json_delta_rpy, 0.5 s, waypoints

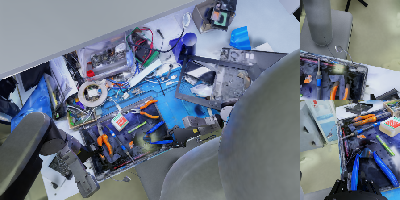R 155 31 27, 9 90 -42, 97 -18 -16, 27. L 209 313 98, -31 -7 -95, -24 97 1, 67. Camera 129 123 819, 26 -12 -96, -43 -90 0

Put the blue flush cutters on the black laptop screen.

{"right": {"position": {"x": 4.3, "y": -1.8, "z": 28.0}, "rotation": {"roll": 0.0, "pitch": -0.2, "yaw": 0.0}, "grip": 0.51}, "left": {"position": {"x": 0.1, "y": -0.1, "z": 0.1}, "grip": 0.98}}
